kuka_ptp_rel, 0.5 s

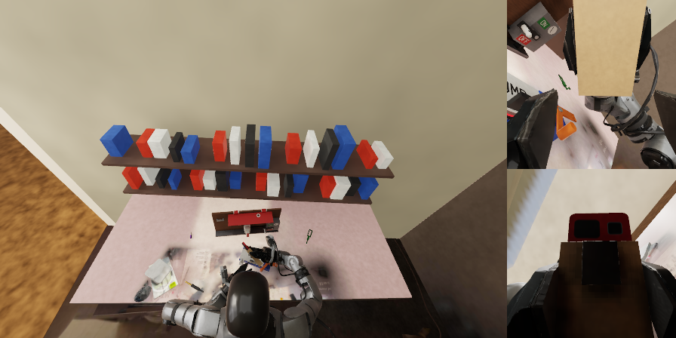R joints -41 -35 29 12 91 42 54, 264 15 145, 2 95 30, 54 24 -80, 54. L joints -23 61 -88 -32 -82 -57 -11, 207 22 105, 70 -67 25, -53 -25 81, 71. Camera -69 12 1021, 70 1 -72, 4 -100 3

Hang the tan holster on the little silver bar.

R: GRIP(41.6)
L: PTP_REL {A1 -0.93, A2 -0.65, A3 0.16, A4 0.07, A5 -0.16, A6 0.55, A7 0.91}
L: GRIP(71.7)
